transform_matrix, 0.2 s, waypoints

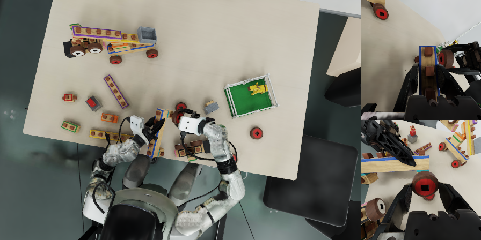R 332 -31 127, 15 81 -57, 98 -3 21, 51. L 308 39 121, 83 -41 -38, -14 -81 56, 31. Camera 268 -50 935, 7 1 -100, 25 -97 0
right matrix: -0.151 0.977 0.147 0.332 0.590 -0.030 0.807 -0.031 0.793 0.209 -0.572 0.127; gripper: 0.051
left matrix: 0.540 -0.138 0.830 0.308 0.416 -0.814 -0.406 0.039 0.732 0.564 -0.382 0.121; gripper: 0.031

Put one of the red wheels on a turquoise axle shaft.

right matrix: -0.164 0.976 0.141 0.332 0.586 -0.019 0.810 -0.023 0.794 0.216 -0.569 0.124; gripper: 0.011
left matrix: 0.538 -0.140 0.831 0.308 0.416 -0.813 -0.407 0.039 0.733 0.565 -0.380 0.121; gripper: 0.000
